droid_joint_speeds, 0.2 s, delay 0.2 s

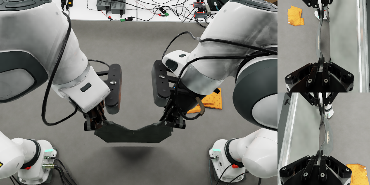R joints 40 -29 19 -115 34 91 -29, 63 -89 525, -32 27 -91, 94 1 -34, 12. L joints -35 -29 -25 -111 -29 85 29, 65 99 524, -26 -17 -95, -96 -1 26, 12. Camera -49 4 1023, 39 -3 -92, -1 -100 3

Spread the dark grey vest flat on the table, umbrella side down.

[-0.09, 0.12, -0.04, -0.06, -0.13, 0.17, -0.23, 1.00, 0.02, 0.11, 0.07, -0.10, 0.18, 0.23, 0.19, 1.00]
